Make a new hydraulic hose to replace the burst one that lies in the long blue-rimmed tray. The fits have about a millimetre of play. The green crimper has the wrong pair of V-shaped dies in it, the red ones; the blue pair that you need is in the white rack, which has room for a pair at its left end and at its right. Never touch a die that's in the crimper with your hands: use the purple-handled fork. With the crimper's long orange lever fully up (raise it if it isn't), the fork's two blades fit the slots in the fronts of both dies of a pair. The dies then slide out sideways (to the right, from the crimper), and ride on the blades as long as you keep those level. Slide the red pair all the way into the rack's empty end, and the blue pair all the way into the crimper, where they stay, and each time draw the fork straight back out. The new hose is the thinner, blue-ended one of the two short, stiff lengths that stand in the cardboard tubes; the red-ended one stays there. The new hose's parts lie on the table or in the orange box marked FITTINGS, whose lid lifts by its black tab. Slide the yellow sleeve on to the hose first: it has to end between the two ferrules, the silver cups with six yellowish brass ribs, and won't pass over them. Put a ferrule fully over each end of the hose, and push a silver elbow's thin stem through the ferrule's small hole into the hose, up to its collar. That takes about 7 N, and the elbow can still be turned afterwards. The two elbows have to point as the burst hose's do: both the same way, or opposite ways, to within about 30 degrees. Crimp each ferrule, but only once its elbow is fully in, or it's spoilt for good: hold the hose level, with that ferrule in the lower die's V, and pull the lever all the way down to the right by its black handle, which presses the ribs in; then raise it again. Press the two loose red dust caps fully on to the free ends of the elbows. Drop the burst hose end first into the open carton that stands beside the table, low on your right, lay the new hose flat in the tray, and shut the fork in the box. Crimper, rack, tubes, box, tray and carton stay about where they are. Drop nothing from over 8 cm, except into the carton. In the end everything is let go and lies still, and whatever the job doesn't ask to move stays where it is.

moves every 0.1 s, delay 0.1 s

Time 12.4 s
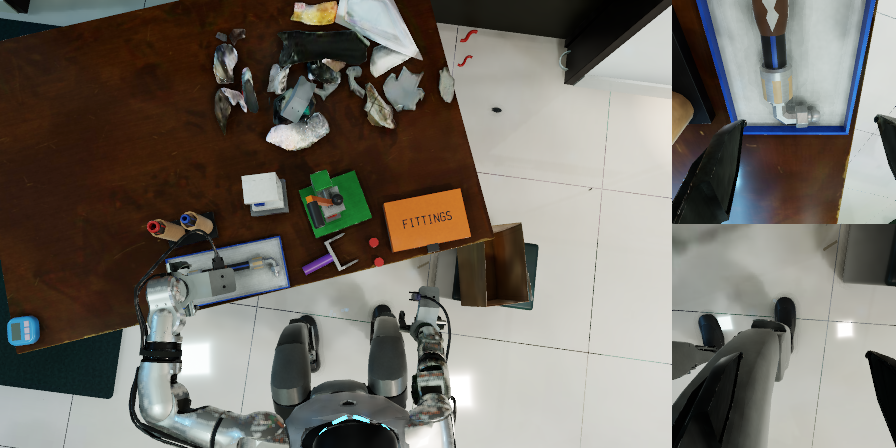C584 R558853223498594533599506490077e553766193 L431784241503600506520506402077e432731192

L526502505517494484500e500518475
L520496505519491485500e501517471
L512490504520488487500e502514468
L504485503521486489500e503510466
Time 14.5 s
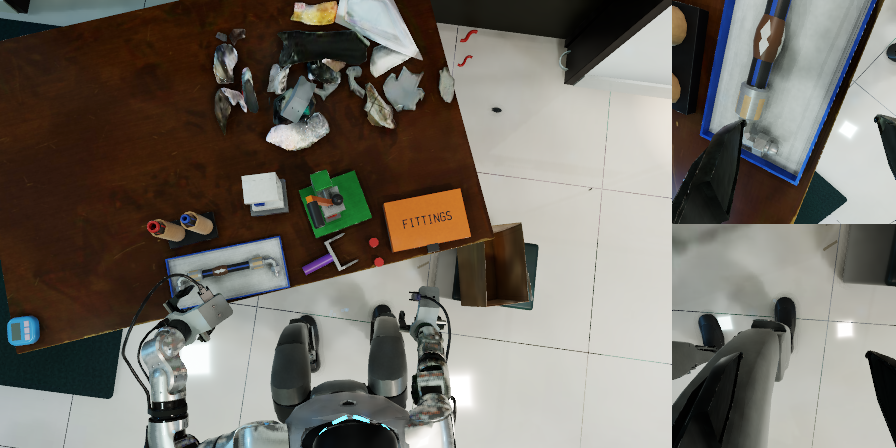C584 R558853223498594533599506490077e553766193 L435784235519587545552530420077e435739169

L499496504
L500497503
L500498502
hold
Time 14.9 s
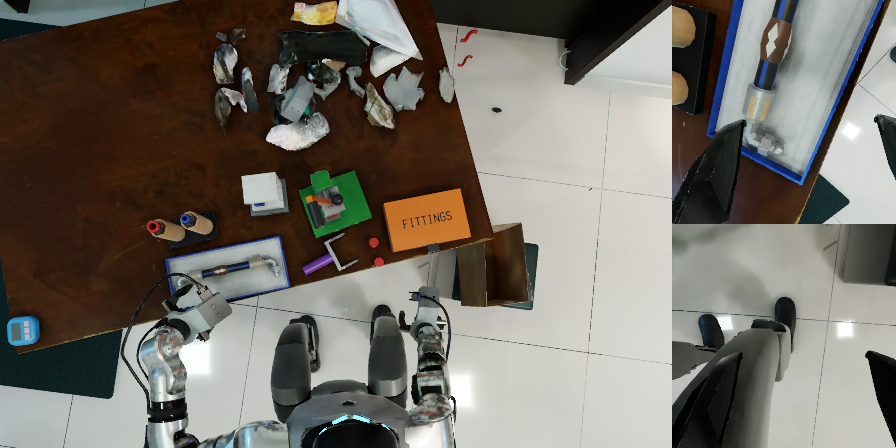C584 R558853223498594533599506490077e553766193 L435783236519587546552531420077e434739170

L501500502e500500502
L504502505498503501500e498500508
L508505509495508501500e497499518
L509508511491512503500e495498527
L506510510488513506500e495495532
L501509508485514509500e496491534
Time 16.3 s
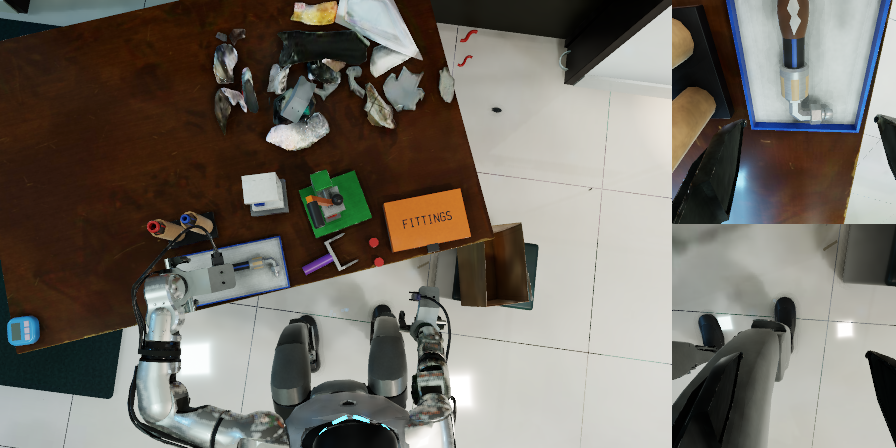C584 R558853223498594533599506490077e553766193 L429778245499600508520508402077e432727195

L494499500
L496498501
L497498502
L497498502
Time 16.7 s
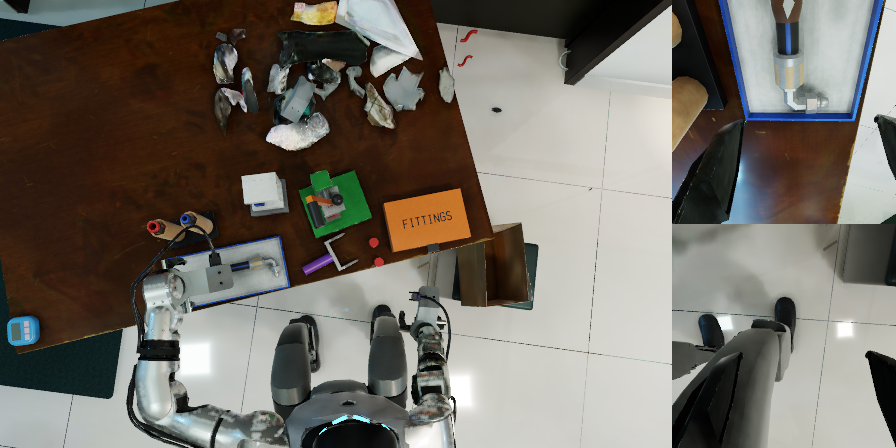C584 R558853223498594533599506490077e553766193 L427778244497600506520506402077e432727196

L497498502
L497498502
L497498502
L497498502
L498498502
L499499502
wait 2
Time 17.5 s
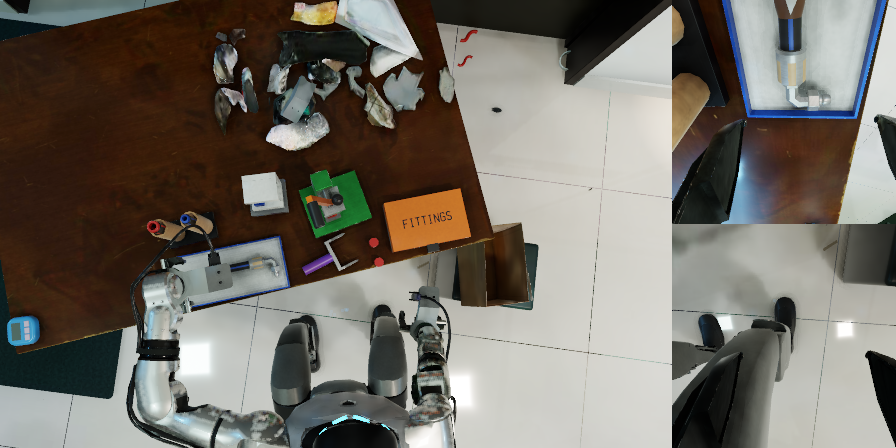C584 R558853223498594533599506490077e553766193 L427778244496600506520507402077e432727196

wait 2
L501505502500500500468
L502511504500500500468
L502515505500500500482
L502516505
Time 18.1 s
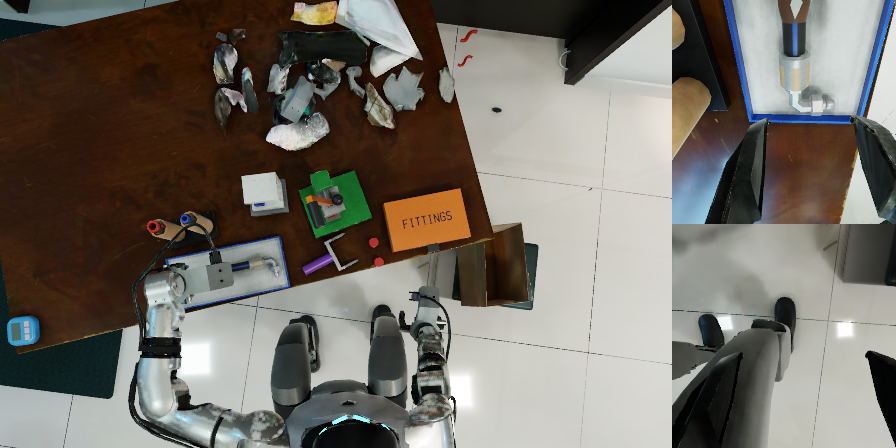C584 R558853223498594533599506490077e553766193 L427781245496600506520507402046e433728197

L502515504
L501514504e503502505
L501513504e502500505
L502510502
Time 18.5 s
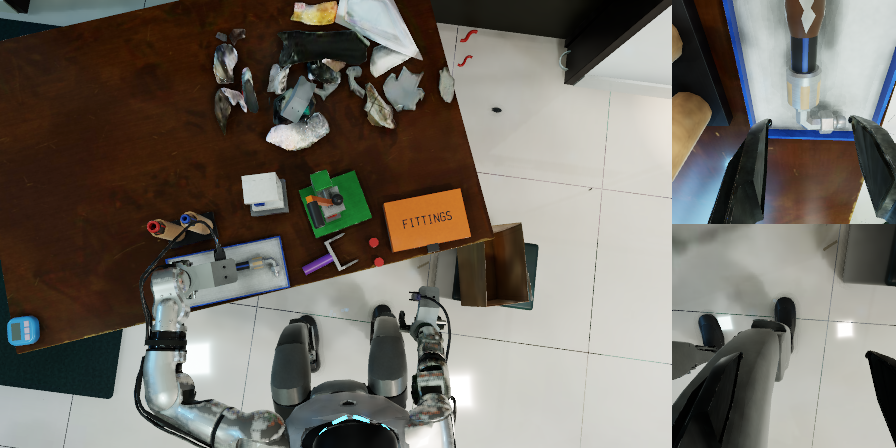C584 R558853223498594533599506490077e553766193 L427786248494600507520508402046e434730199

L502511499
L501510500
L501510501
L500510500
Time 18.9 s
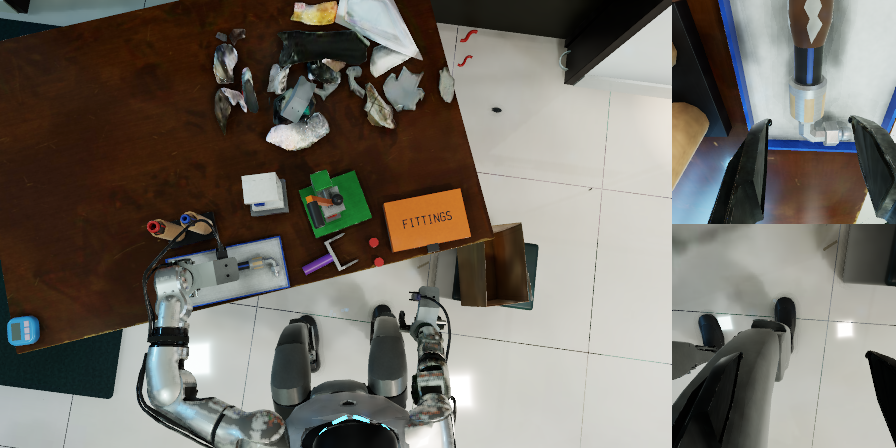C584 R558853223498594533599506490077e553766193 L428789248495600507520507402046e435731200

L501509501501501500500
L500508501
L500508500
L500508499
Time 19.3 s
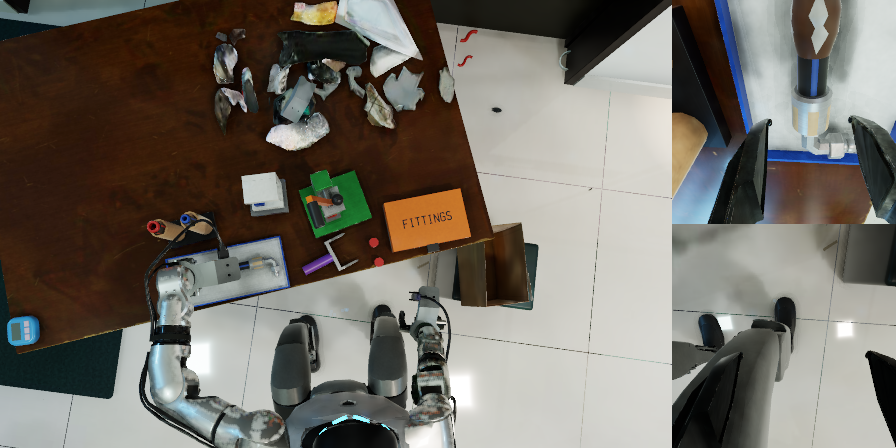C584 R558853223498594533599506490077e553766193 L428792248495600508520509402046e435732201

L500507498
L500506498
L500506499
L501506498
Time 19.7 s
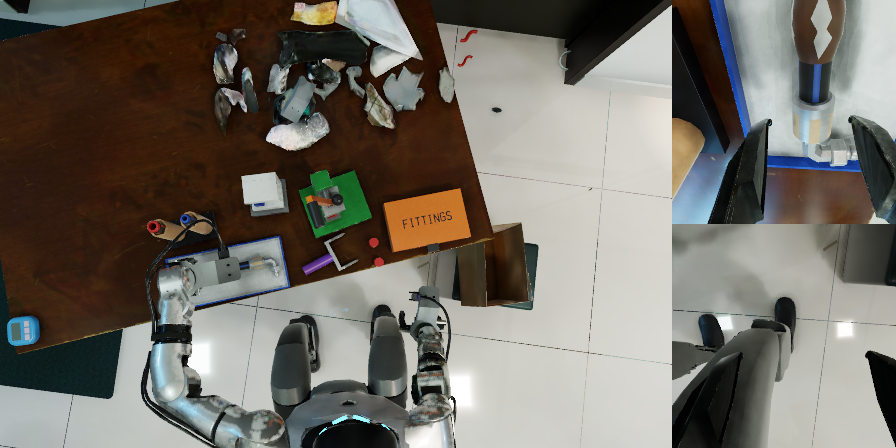C584 R558853223498594533599506490077e553766193 L428793248495600508520509402046e436733201

L500506498
L501505499
L500506499
L501505499
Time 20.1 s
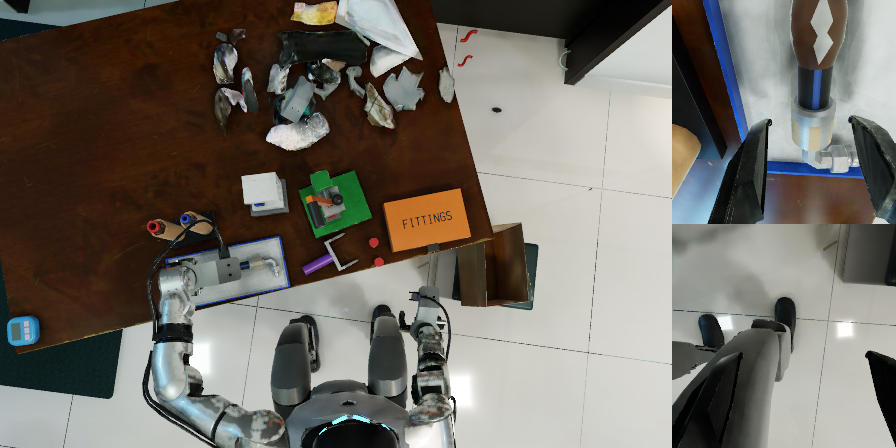C584 R558853223498594533599506490077e553766193 L428795248495600508520509402046e436734202

L500505499
L501504500
L501505500
L501504500
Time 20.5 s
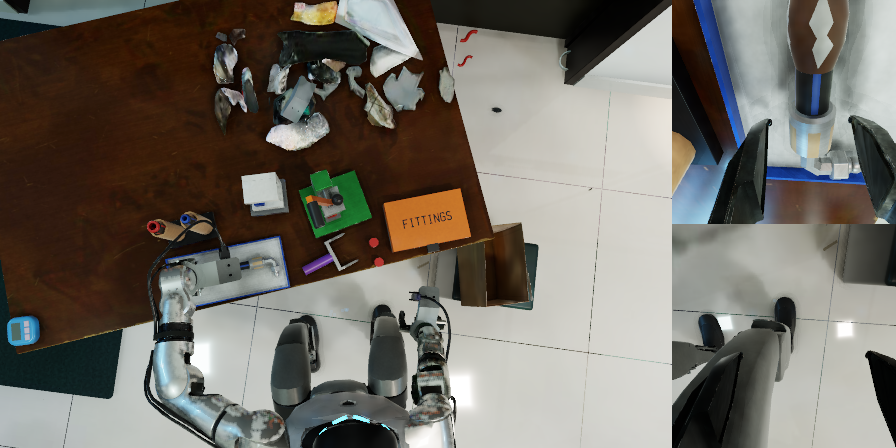C584 R558853223498594533599506490077e553766193 L428796248495600507520508402046e437735202

L501504500
L501503500
L501502500
hold
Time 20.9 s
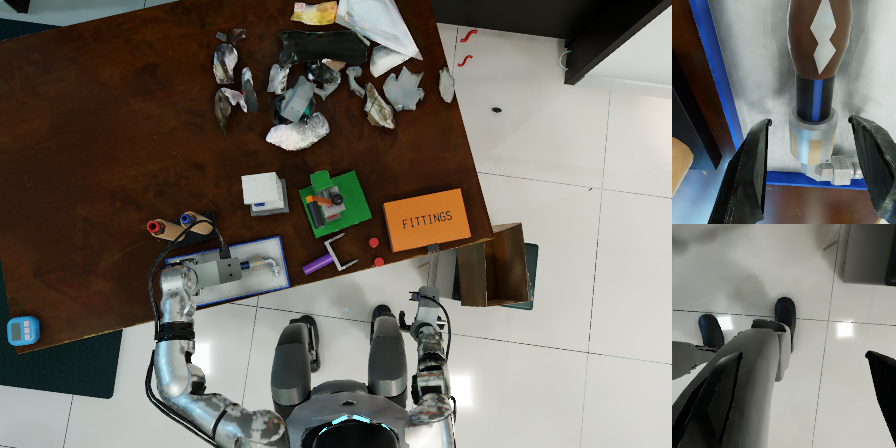C584 R558853223498594533599506490077e553766193 L428797248495600508520508402046e437735202

hold
L502501500
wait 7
L501501499500500500460
L501501499500500500460
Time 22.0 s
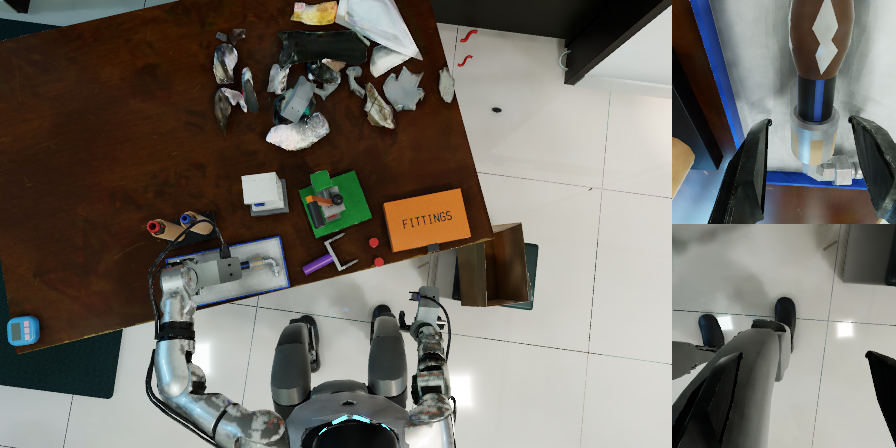C584 R558853223498594533599506490077e553766193 L428797248495600507519508402032e437735202

L500500500500500500469
L499500499500500500476
L498500499500500500475
L498500499500499500475
hold
hold
L498500499
L498500499
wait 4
L498492500e498496499
L498475501e494487496
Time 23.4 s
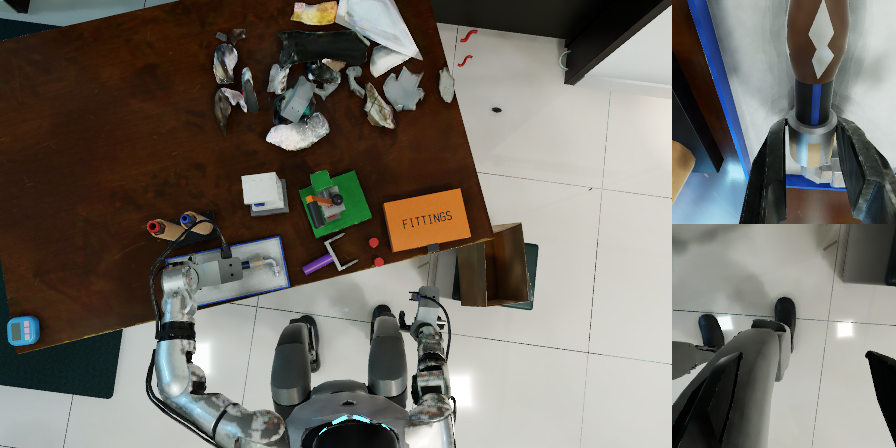C584 R558853223498594533599506490077e553766193 L428797248495600507520508402026e436734202

L500460500e490479494
L504460502e492480494
L507476503e496489498
L506489504
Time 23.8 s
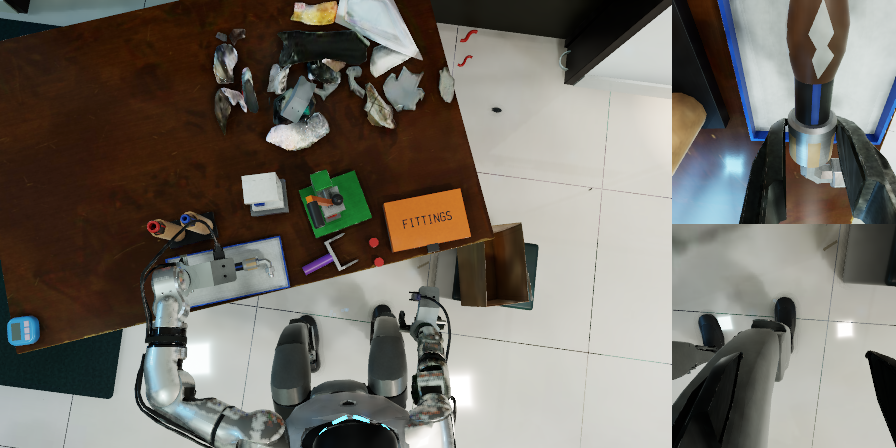C584 R558853223498594533599506490077e553766193 L427786247494600506520507402026e434729200

L503494505
L501495504
L501495505
L501495505
L501495504
L501495504
L501495504
L501495504
L501495504
L501495504
L501495504
L501495504
R500499501e500500500 L501495504
R499498504502500502500e501500498 L501496503
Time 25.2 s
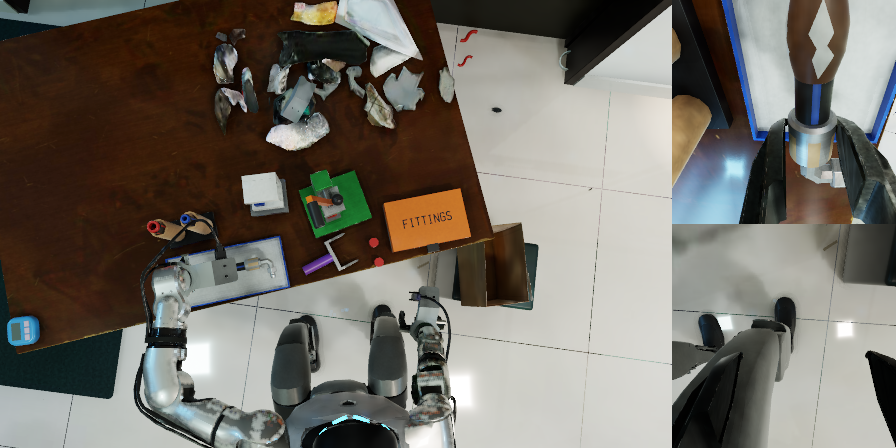C584 R558853223498594533599506491077e553766192 L428786248495600506520507402026e434729200

R496495509504500504500e502500497 L500498502
R495492514506500506500e504500495
R490488519508499508500e506500492
R487484522509498510500e507499491
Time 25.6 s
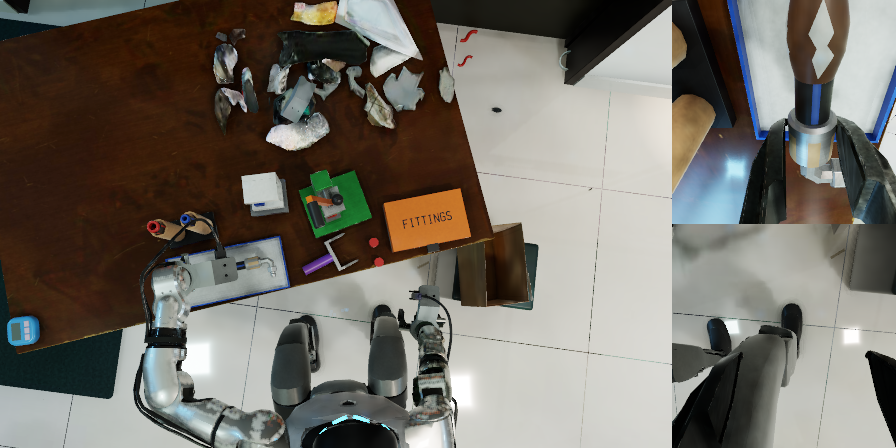C584 R557851226493593537599510492077e554766191 L428785248495600507520508402026e434729200

R481479523511497513500e508499488
R474474524512496516500e508499488
R468469524512494519500e509498487
R462463522513493521500e509498487
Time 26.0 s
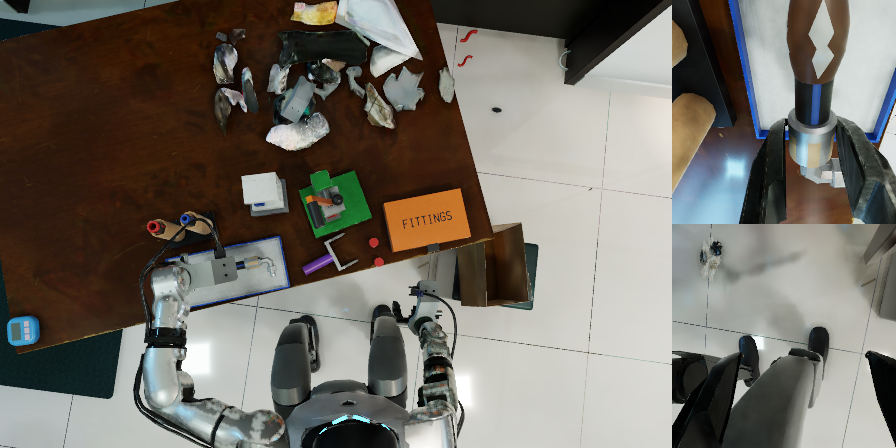C584 R549843233475584548596529500077e557765186 L427785248495600507520508402026e434729200

R457458517512491523500e510497486
R451452511512490525500e510496485
R447447506511488527500e509496485
R444442499511487528500e509495485
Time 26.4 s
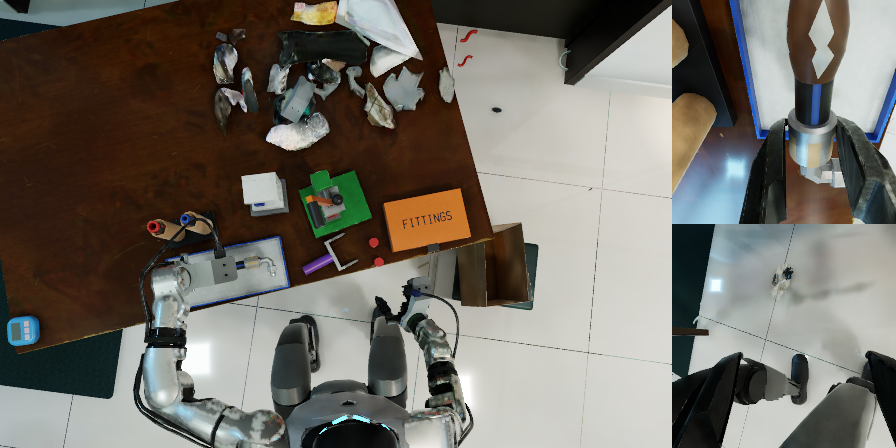C584 R533829236447566553583553516077e561764181 L428785248495600507520508402026e434729200

R445438492509485528500e509495486
R446435485508485529500e509494486
R449434479507485529500e508494487
R454434475506485528500e507494488
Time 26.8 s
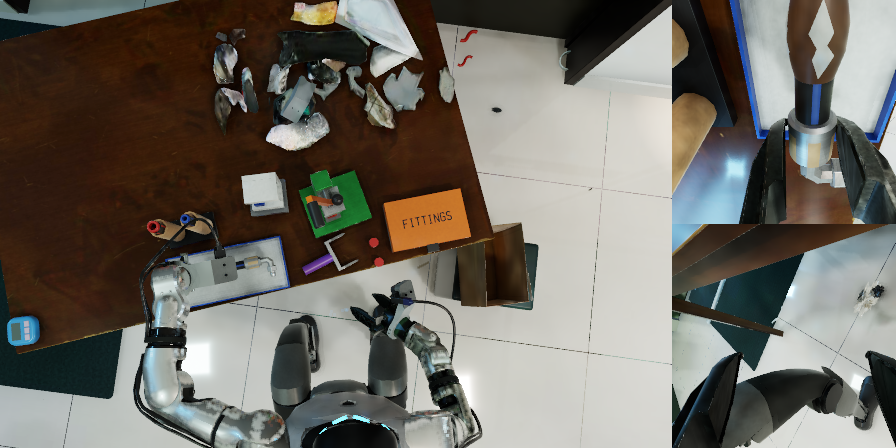C584 R517811232424544547561572533077e563763176 L427785248495600507520508402026e434729200

R460436473505485527500e506494489
R467439473504486525500e505495490
R474446474502488522500e505495491
R480453477502490518500e504495493
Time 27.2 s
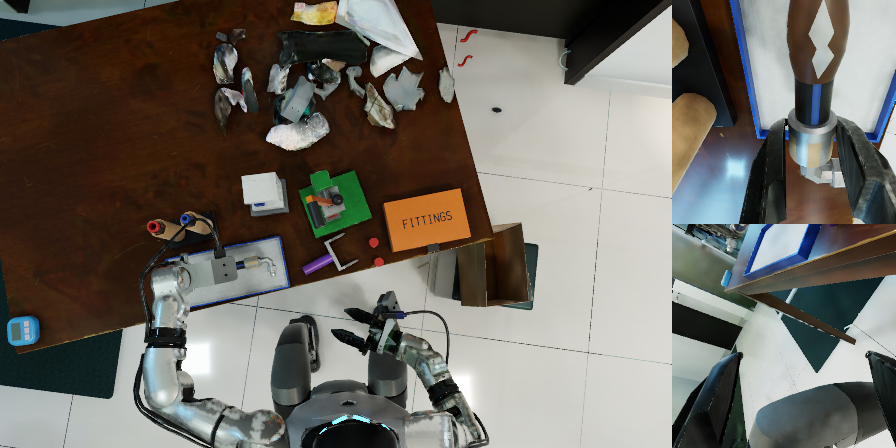C584 R503789221406514532528585545077e566760172 L427785248495600507520508402026e434729200

R486463482501493514500e503496495
R492475489501496510500e502498496
R496485495500498506500e501499498
R498492499500499503500
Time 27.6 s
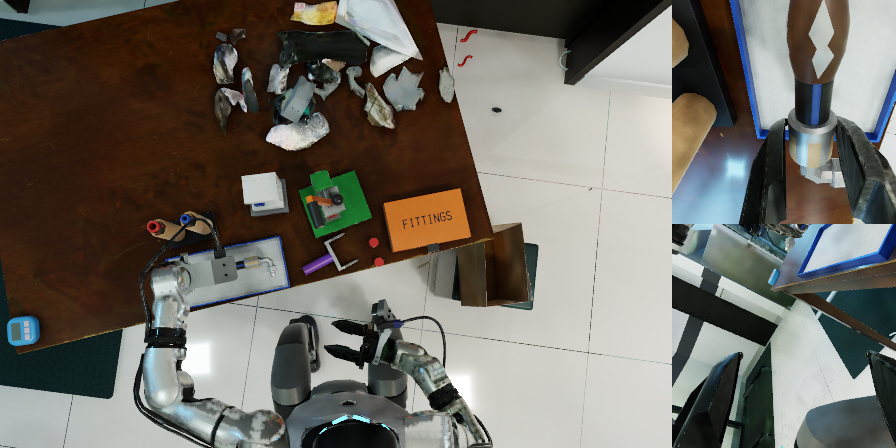C584 R500781217404503526515587547077e567759171 L427785248495600507520508402026e434729200

R499494499
R500495500
R500495501
R500496501
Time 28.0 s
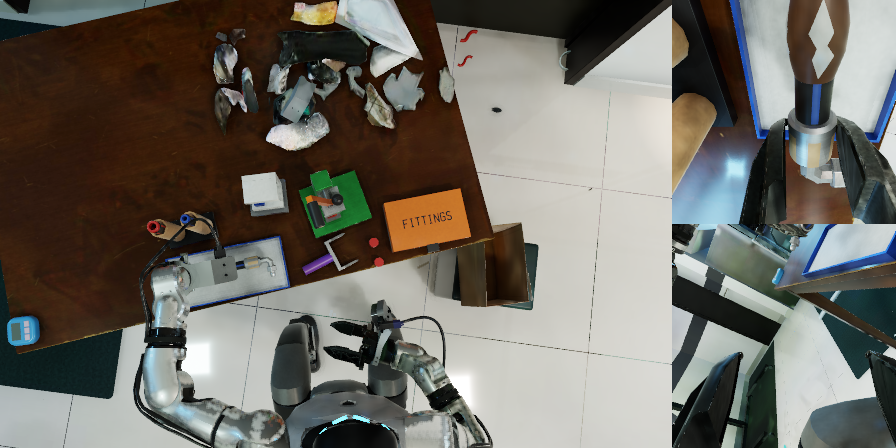C584 R500780216403502526514587547077e567759171 L427785248495600507520508402026e434729200

R500496501
R500496501
R500496501
R500496501
R500496501
R500496500
R500498500
hold
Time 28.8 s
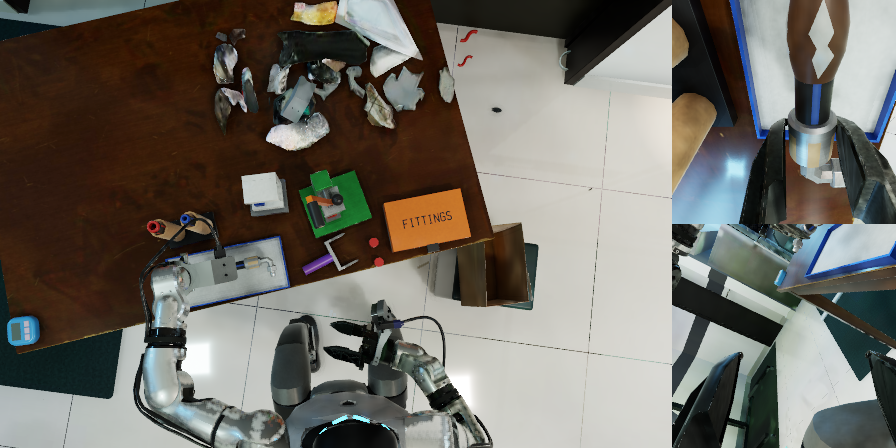C584 R500779216403501526514587547077e567759171 L427785248495600507520508402026e434729200

hold
L502500500500502500490e500501500
L506502501500506501490e500502499
L513505501501511501490e500505497
L521509499502516502490e500509494
L528510499504521502490e499512490
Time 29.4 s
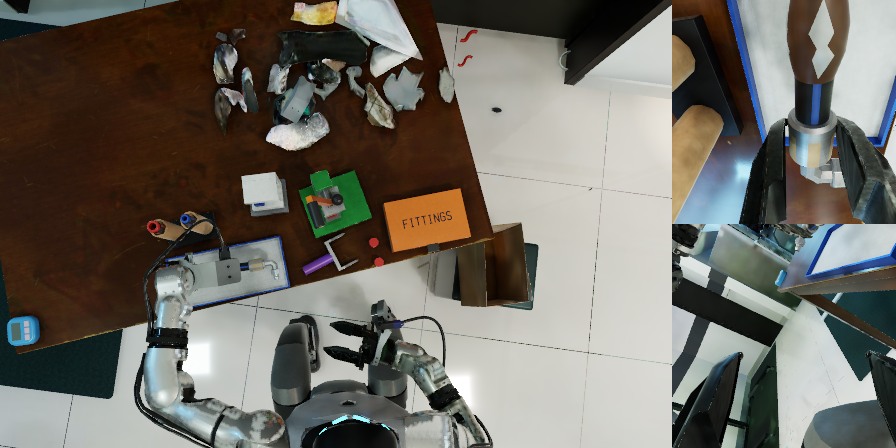C584 R500779216403501526514587547077e567759171 L431786248495600509510509401026e434730199

L535507501508525502490e499513488
L539503502511528502490e500514487
L543499502513529501490e500514485
L546493502516530501490e501514484
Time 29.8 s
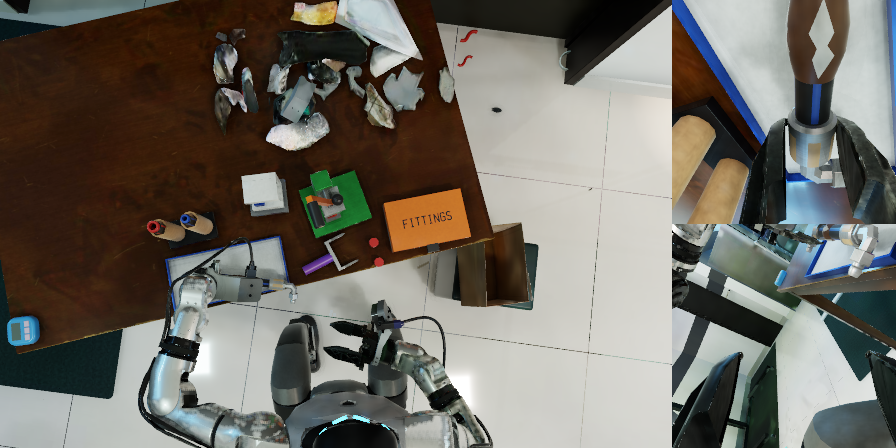C584 R500779216403501526514587547077e567759171 L442789247498598518484517403026e434734195

L547487500518529501490e501513482
L547482498520527501490e501512481
L545477497521525500490e501511481
L541474495521523500490e502510481
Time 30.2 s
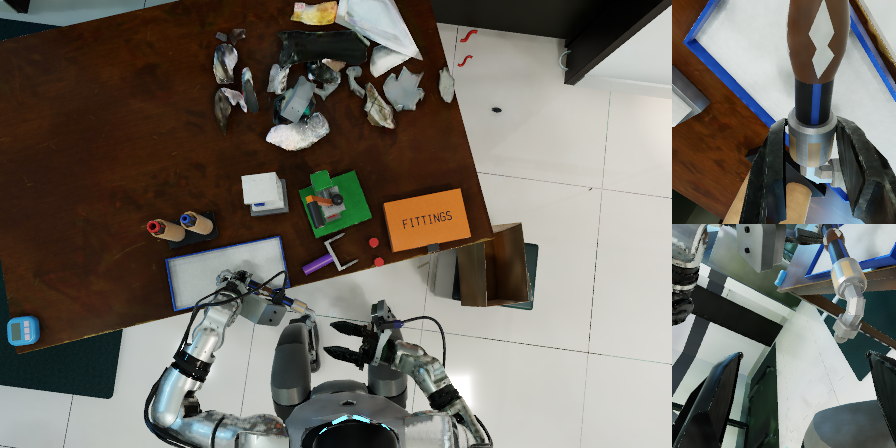C584 R500779216403501526514587547077e567759171 L457785246506593536453535419026e434738188

L537473494520520500490e502509481
L532473493519517501490e502508483
L526476493516513501490e502506486
L520481493513510500490e502504488
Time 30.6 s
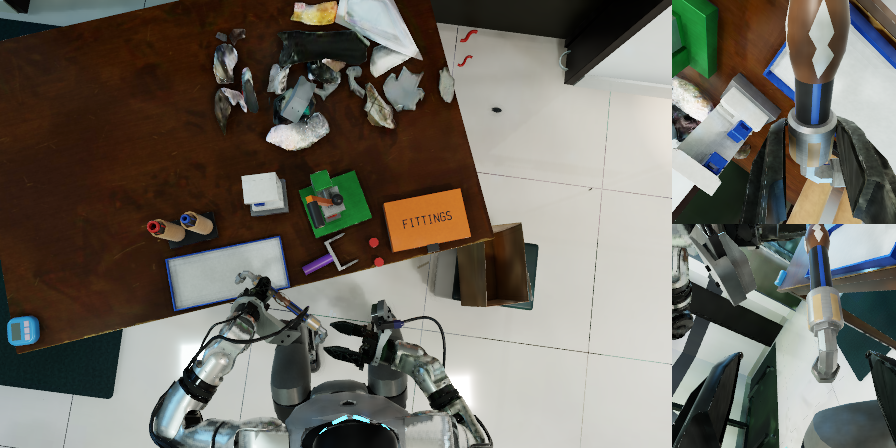C584 R500779216403501526514587547077e567759171 L469776244516582555435551443026e434741182

L514487495508506499490e502503492
L509494496504503499490e501503496
L505498498
L503502497
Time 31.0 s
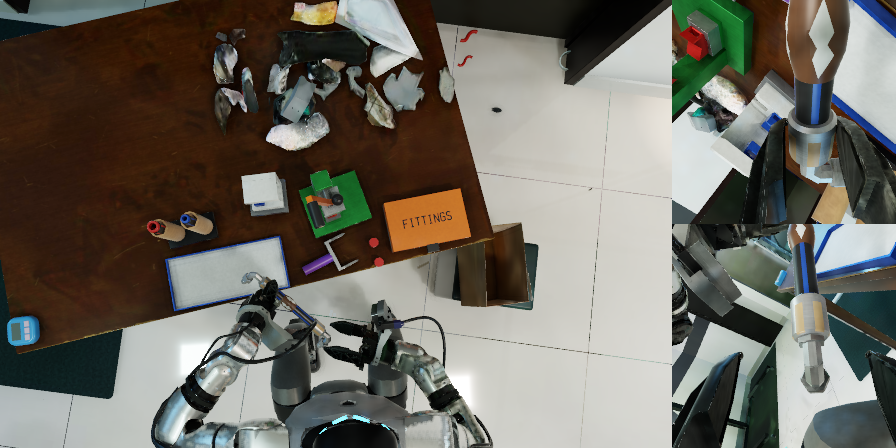C584 R500779216403501526514587547077e567759171 L471772244518577561433555451026e435741180

L503502497
L503502497
L503502497
L503502497
L503503497
L503502497
L503502497
L503502497
L503502497
L503502497
L503502497
L502502497
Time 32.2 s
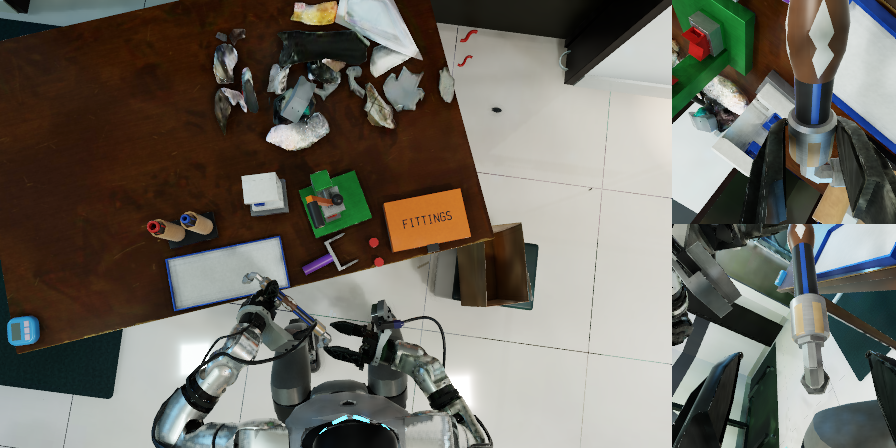C584 R500779216403501526514587547077e567759171 L472772244519577561433555451026e435742180

L501502498
L501502499
hold
hold
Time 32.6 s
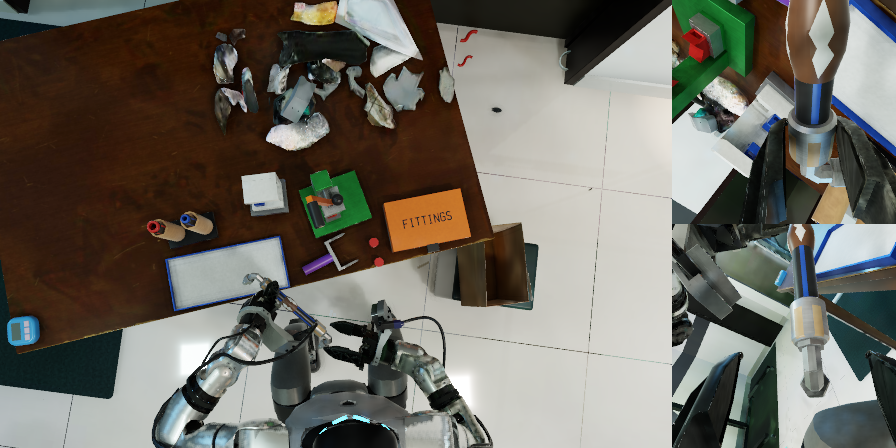C584 R500779216403501526514587547077e567759171 L472772243519577561433555451026e435742179

hold
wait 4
R497500502501500500466
R493500504501500500466
R491501505501499500479
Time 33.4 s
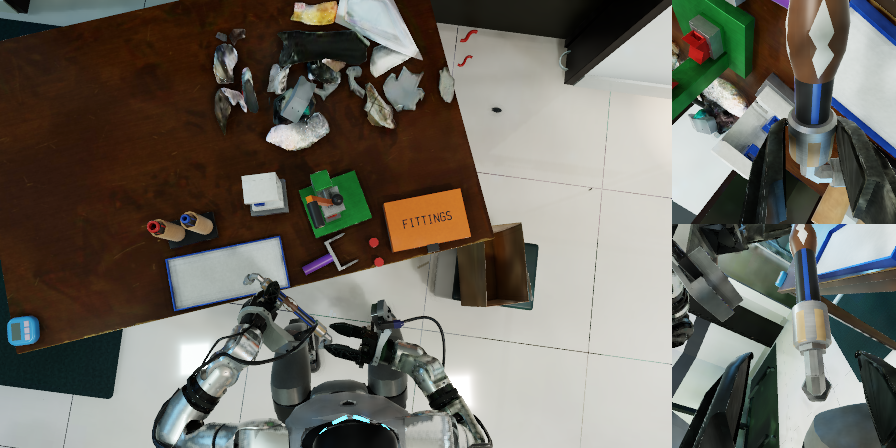C584 R499778217403499526513587548046e566760171 L472772243519577561433555450026e435742179

R492504503
R493505502
R493505502
R493504502
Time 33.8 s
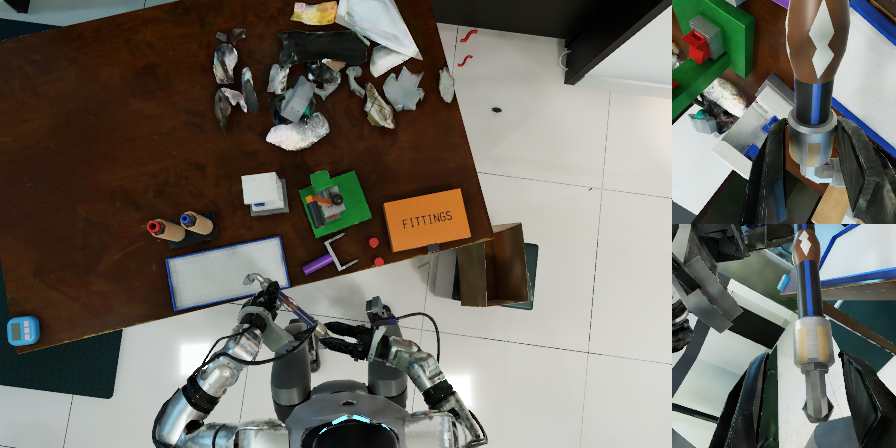C584 R496778219403499526512587548043e565761173 L472772243519577561433555450026e435742179

R494504501500499499500
R494504501
R495504501
R495503501
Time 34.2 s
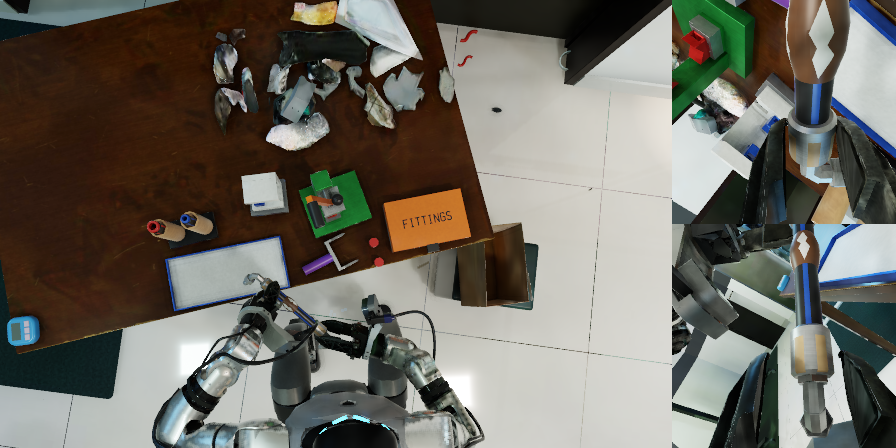C584 R494779219403499525511587548043e563762174 L472772243519577561433555450026e435742179

R496503501501499499500
R496503502
R496503501
R496502501
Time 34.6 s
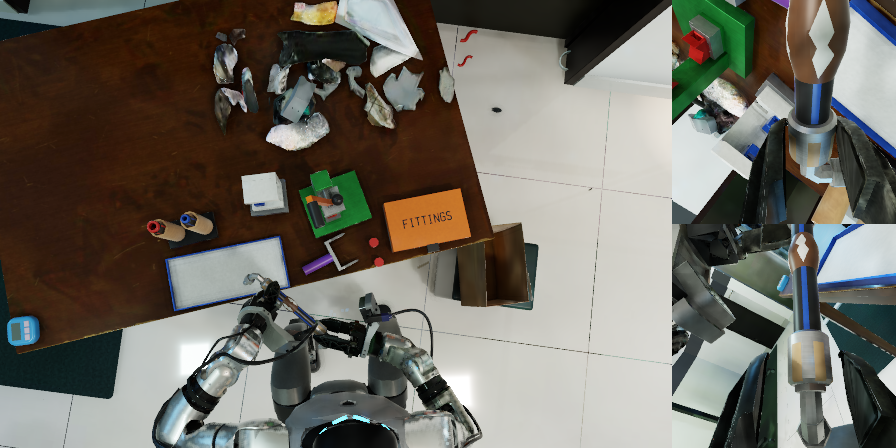C584 R493779220403499525512586549043e563763175 L472772243519577561433555450026e435742179

R496502501
R496502501
R496503501
R495503501
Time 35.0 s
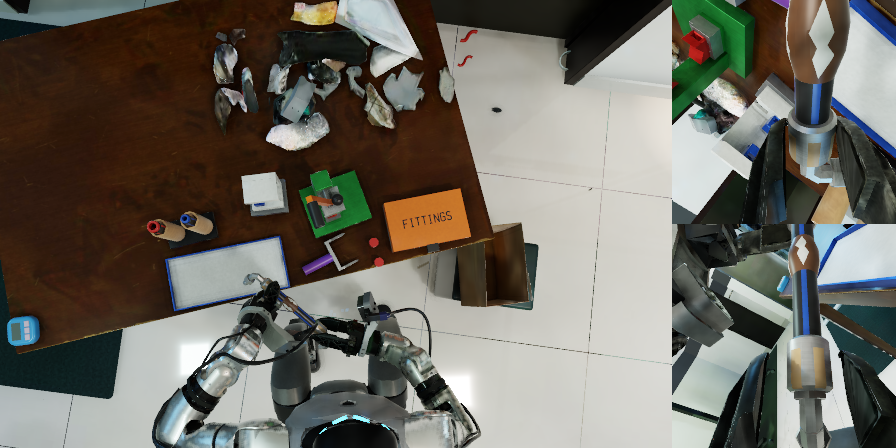C584 R492779221403499525511586549043e562763175 L472772243519577561433555450026e435742179

R495503501500498499500
R496503501
R497503500
R497503499
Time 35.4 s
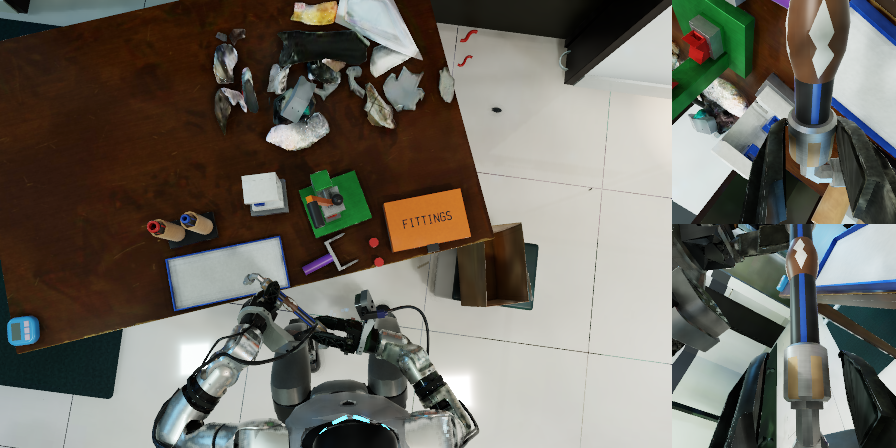C584 R491779221403499524511586549043e561764176 L472772243519577561433555450026e435742179

R498502499
R499502499
R499502499
R499502499
R499501499
R499502499
R499501500
R499501500
R499502499
R499501500
R499501500
R499501500
R499501500501500499460
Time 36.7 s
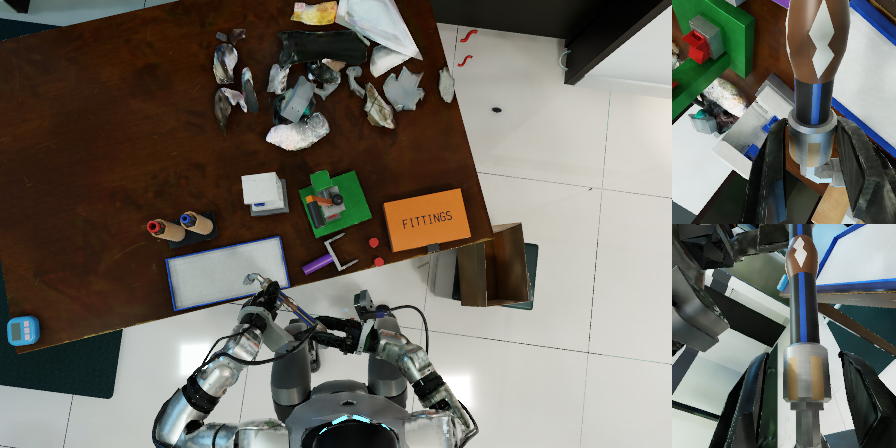C584 R491779221403499524511586549043e561764176 L472772243519577561433555450026e435742179

R499502500501500499460
R499502500501500499473
R499501500500499499476
R499501500500499499476
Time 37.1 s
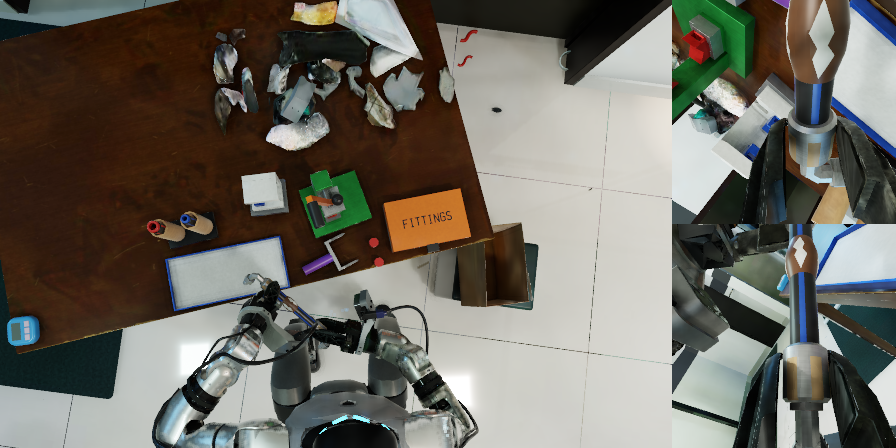C584 R491779221403499524511586549026e561764176 L472772243519577561433555451026e435742179

R499501499500500499476
hold
hold
R499502500
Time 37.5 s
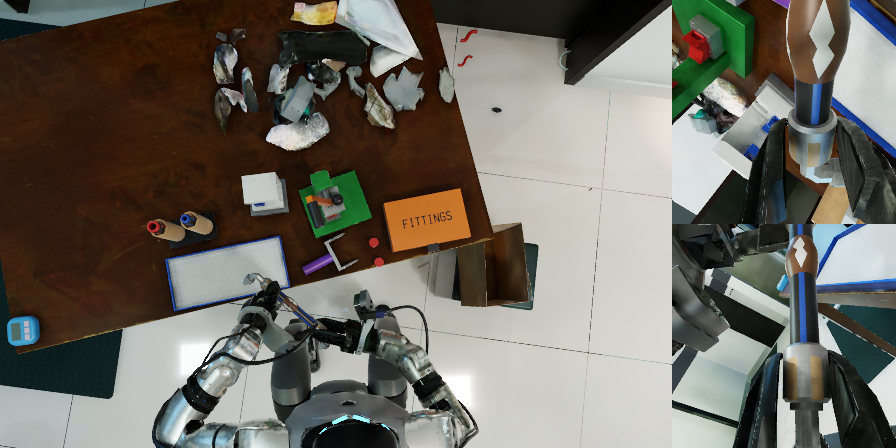C584 R491779221403499524511586549026e561764176 L472772243519577561433555450026e435742179

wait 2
L500499500500500500514
L500500500500500500513
L500499500500500500511
R499497500
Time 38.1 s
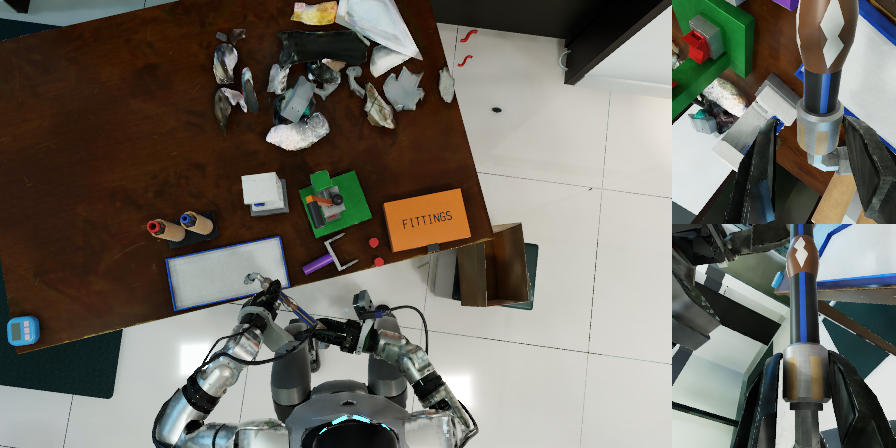C584 R491781221403502524514586549026e561764176 L472772243519577561433555450037e435742179

R500497500
R500497500
R500498500
hold
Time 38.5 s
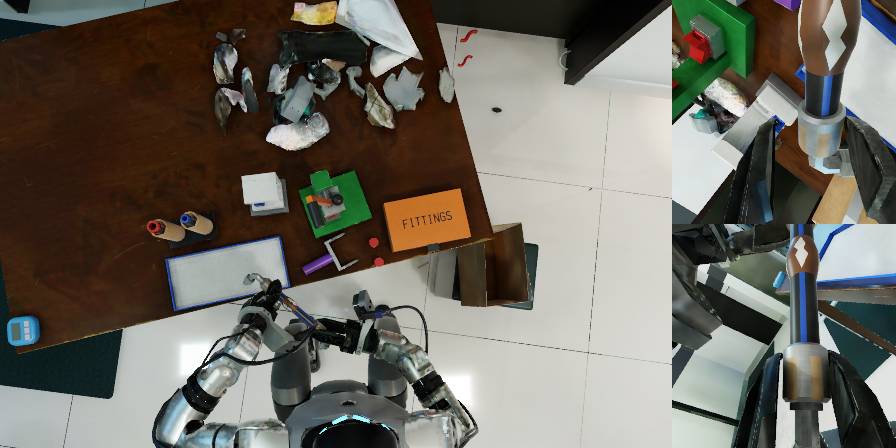C584 R491780221403501524513586549026e561764176 L472772243519577561433555451038e435742179

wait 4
L500498498e501501499
L501492495499501499500e502504496
L501485489e505507492
L499480484e506510488
L495478482e507510486
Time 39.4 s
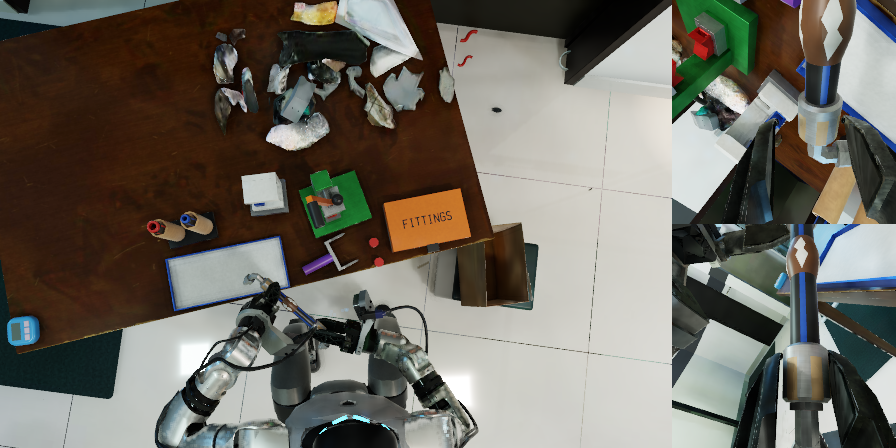C584 R491780221403500524512586550026e561764176 L472768241520577560433556450038e436744177

L493481483501500501500e507509487
L494487487e505506490
L497495492e502503495
L499500496
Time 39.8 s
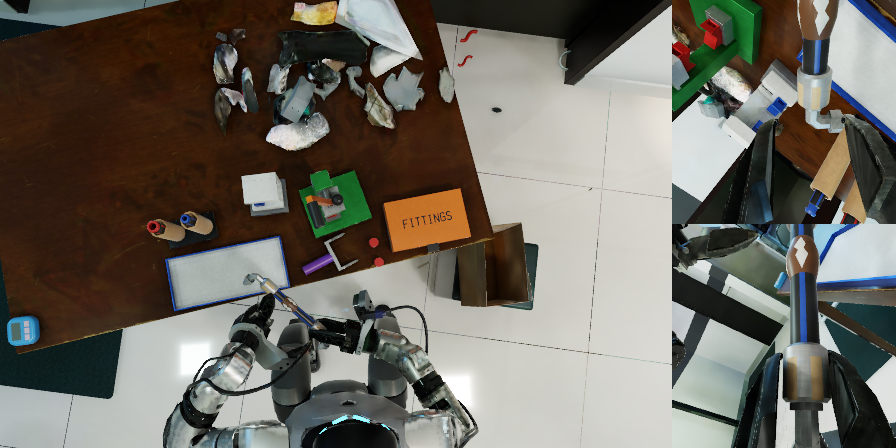C584 R491780221403500524512586550026e561764176 L470762236519576562433556451038e438746174

L500502498
L501503498
L501503498
L500503498
L500503498
L501503498
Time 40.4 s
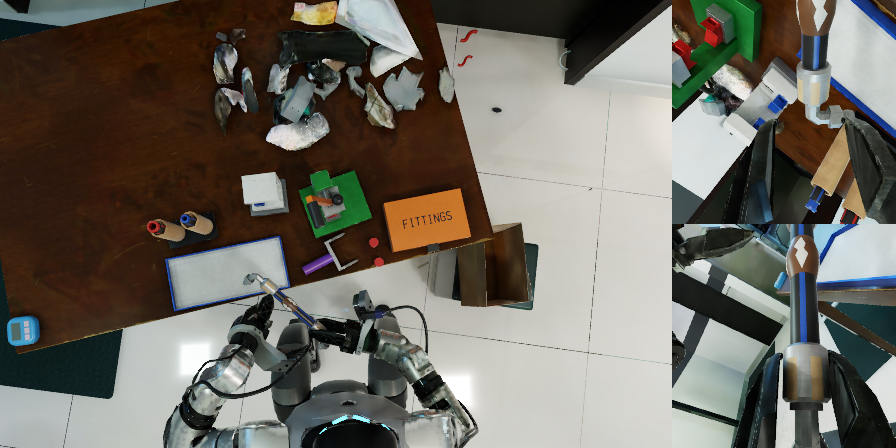C584 R491780221403500524512586550026e561764177 L470762236519576562433556451038e438746174

L501503498
L501503498
L501503498
L501503498
L501503498
L501503498
R504502499502498498490e503499502 L501503498
R514507497508494491490e512495504 L501503498
R529514494516487482490e523490508 L501503498
R545521493523481473490e532483512 L501503498
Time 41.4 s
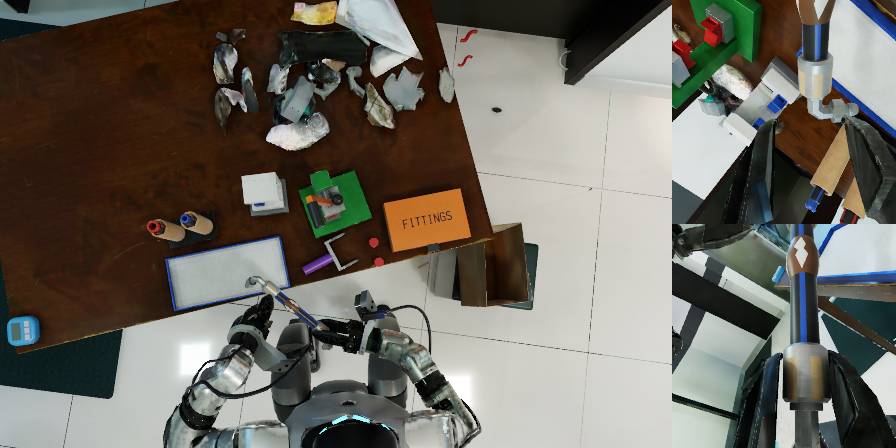C584 R495782220402508517516581557026e566761178 L469762236519576562433556451038e438746174

R558523495525477467490e536476515 L501503499
R567522499525475462490e536471516 L501503499
R572517504522475461490e532468516 L501502499
R571511508519478462490e527468514
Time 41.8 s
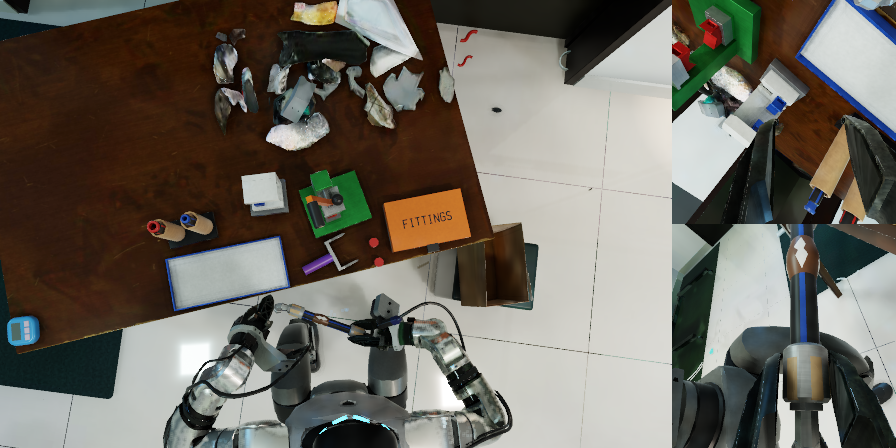C584 R518790217412547494523552582026e577753182 L470762236519577561433556451038e438746174

R562505511515483468490e520472511
R543501511510490478490e512481507
R522499510506496489490e505491504
R511499509504500495490
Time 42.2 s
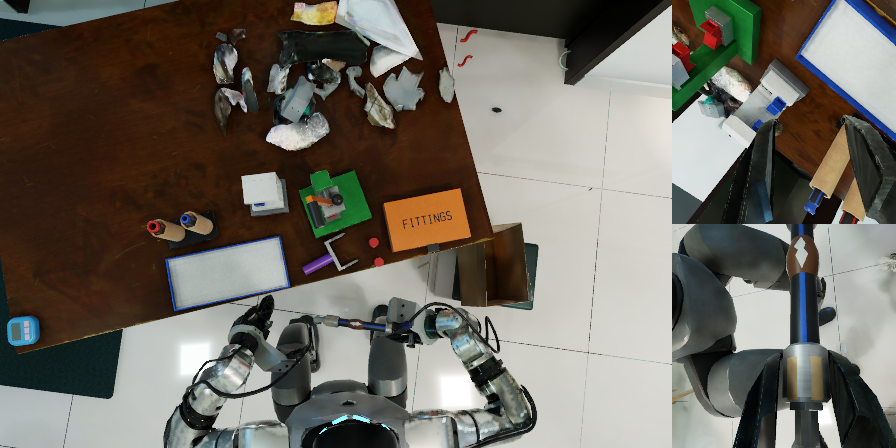C584 R534792218430570487520537591026e583745186 L470762236519577561433556451038e438746174

R507499508503501497490
R507500508503501497490
R506500508503501497490
R507500508503502497490
R506500507502502497490
R506500508502502498490
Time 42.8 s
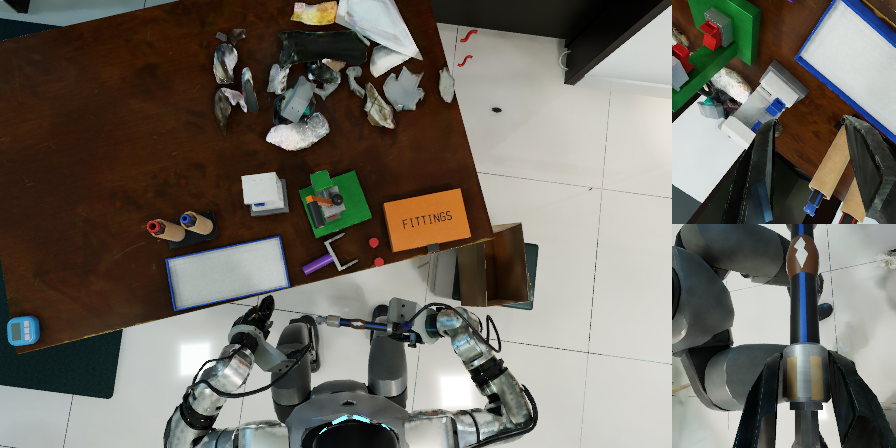C584 R534791218430571487520536591026e583745186 L470763236519577561433556451038e438746174

R507500508502502498490
R507500508503502498490
R506500508503502498490
R506500508502502498490
